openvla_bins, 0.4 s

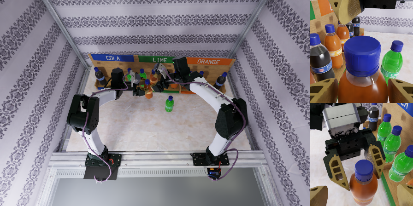R -6 -123 770, -86 5 50, 25 -83 51, 75. L -47 -101 826, 98 -2 17, 11 85 -52, 54. Camera 848, -1 -49 -87

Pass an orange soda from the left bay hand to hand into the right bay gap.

106 131 141 128 127 125 128 128 128 128 128 128 128 33
